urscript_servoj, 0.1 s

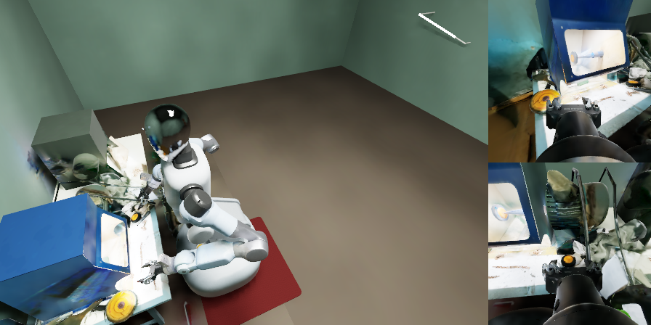R joints -107 59 38 137 49 -41 28, 315 -281 131, 66 0 -75, -4 -100 -4, 85. L joints 103 -66 -28 -123 -11 16 8, 346 166 105, 80 -34 -50, -40 -92 -3, 71. Camera 41 835 1366, -28 -68 -68, -93 38 0
servoj([-1.8591, 1.0285, 0.6600, 2.3965, 0.8564, -0.7212, 0.4841]) # right
rq_move(46) # right
servoj([1.7899, -1.1438, -0.4854, -2.1485, -0.1891, 0.2713, 0.1377]) # left
rq_move(79) # left

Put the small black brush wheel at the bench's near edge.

servoj([-1.7603, 0.9936, 0.5286, 2.3721, 0.9580, -0.7168, 0.6734]) # right
rq_move(49) # right
servoj([1.6963, -1.1174, -0.4510, -2.0976, -0.1892, 0.3411, 0.1704]) # left
